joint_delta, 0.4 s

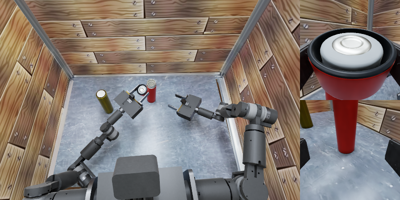R joints 3 70 90 70 -80 -68 22, 537 -219 131, 59 76 -27, 79 -61 1, 85. L joints -104 -98 137 -84 47 -3 -52, 544 -22 275, 63 -75 21, -77 -64 -1, 68. Camera 7 -35 1117, 49 -3 -87, -7 -100 -1

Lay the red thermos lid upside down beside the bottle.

R499499501495498497505501 L507476518561531533474484
